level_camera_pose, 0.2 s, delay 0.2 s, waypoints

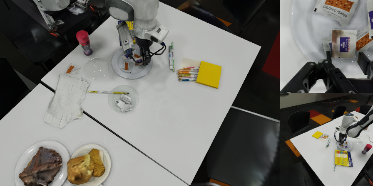R 20 694 542, 0 100 0, -22 0 98, 51. Camera 716, 0 89 46, 100 0 0
R505673385500600500478500598051

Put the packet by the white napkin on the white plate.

R505673385499600499478500598051
